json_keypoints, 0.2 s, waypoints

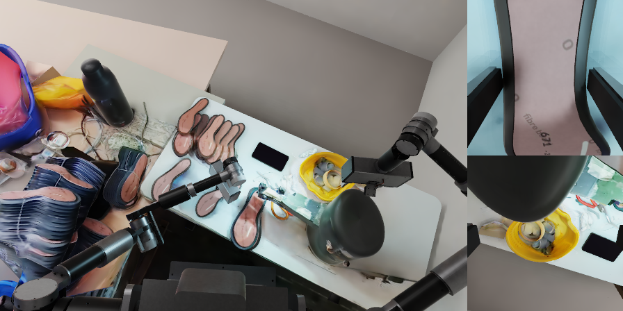R 391 -395 426, 1 0 -100, 4 100 0, 82. L 461 27 27, -8 12 -99, -83 -56 -1, 50. Camera 67 -25 1356, 39 1 -92, 6 -100 2
{"right": {"points": [389.9, -394.8, 545.9, 389.1, -445.8, 425.9, 392.9, -344.0, 425.9]}, "left": {"points": [470.6, 12.5, 145.2, 432.6, 7.7, 26.3, 490.2, 47.1, 26.8]}}

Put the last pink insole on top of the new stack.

{"right": {"points": [390.1, -394.9, 546.0, 389.1, -445.9, 426.1, 393.0, -344.1, 426.0]}, "left": {"points": [470.6, 13.0, 145.3, 435.9, 10.1, 26.4, 486.9, 44.8, 26.6]}}
